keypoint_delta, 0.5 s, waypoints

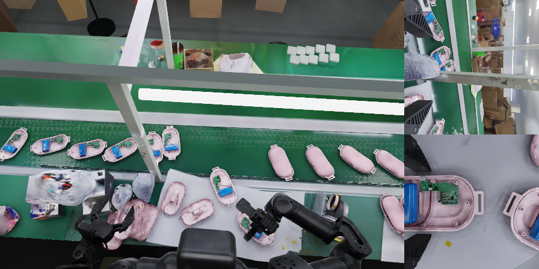R 255 1249 163, 0 100 0, 68 1 73, 108. L -317 1024 244, 34 28 90, 94 -1 -35, 108. Camera 1247, 0 88 47, 100 -1 0

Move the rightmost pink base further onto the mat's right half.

R500495499520501521483500481
